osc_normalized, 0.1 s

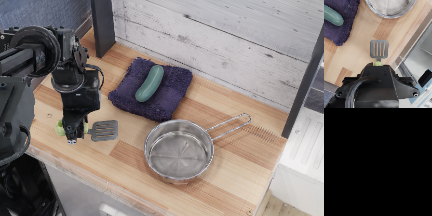R 264 125 61, -3 0 -100, -86 -51 2, 18. Camera -2 -159 618, 51 29 -81, 49 -87 0

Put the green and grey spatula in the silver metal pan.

[-0.003, -0.002, -0.003, 0.000, 0.000, 0.000, 1.00]
